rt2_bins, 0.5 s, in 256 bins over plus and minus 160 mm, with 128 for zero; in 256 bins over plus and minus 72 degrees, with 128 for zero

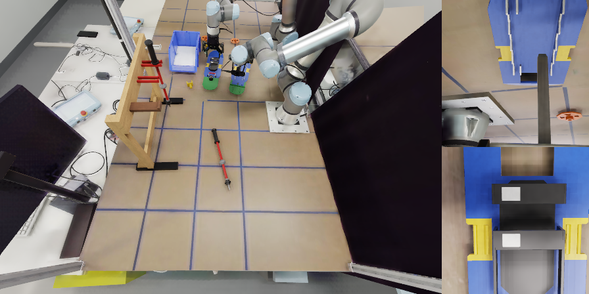R 492 -70 110, 0 0 -100, -99 11 0, 86. L 310 100 214, -17 -76 -63, 98 -22 0, 72. Camera 453 1085 914, -2 -47 -88, -100 -1 3

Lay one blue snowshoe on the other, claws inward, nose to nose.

0 128 128 105 129 128 127 5 128 128 128 128 128 128 162
